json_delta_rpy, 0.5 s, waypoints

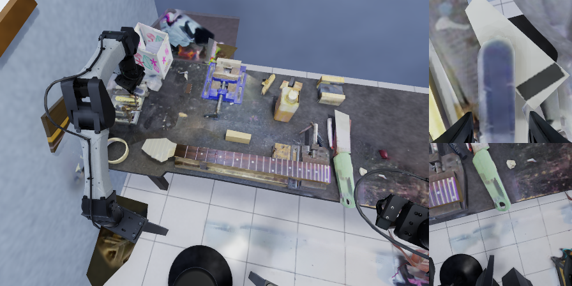R 276 -359 307, 49 -2 -87, 1 -100 2, 98. L 446 503 42, -2 16 -99, 100 3 -1, 43. Camera 60 -26 804, 36 17 -92, 42 -91 0

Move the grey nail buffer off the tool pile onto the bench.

{"right": {"position": {"x": 0.0, "y": 0.0, "z": 0.1}}, "left": {"position": {"x": -0.9, "y": 0.1, "z": -2.1}, "rotation": {"roll": 0.1, "pitch": 0.8, "yaw": -0.4}, "grip": 0.16}}
